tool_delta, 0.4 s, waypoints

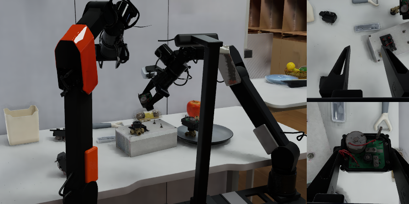R -25 374 1417, -66 74 16, -27 -43 86, 65. L -140 206 1191, -17 65 74, 98 1 21, 43. Camera 528, 0 26 96, 100 0 0

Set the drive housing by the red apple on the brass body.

R615400512528536526487 L500500500500500500501
